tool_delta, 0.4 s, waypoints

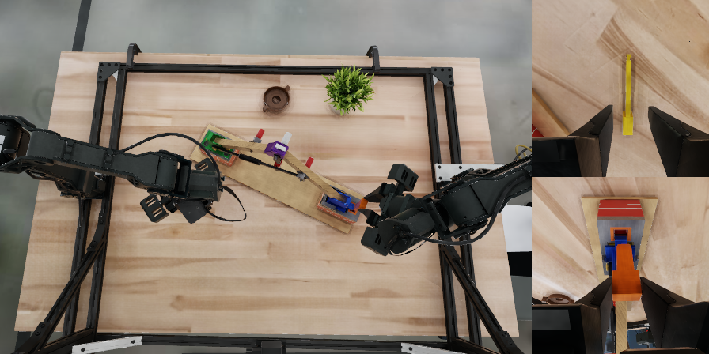R 220 770 114, -46 86 22, -44 0 -90, 24. L -196 861 154, 0 100 1, -82 0 -58, 30. Camera 913, 0 97 23, 100 0 0

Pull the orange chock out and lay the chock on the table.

R512533486489495548476 L500500500500500500501
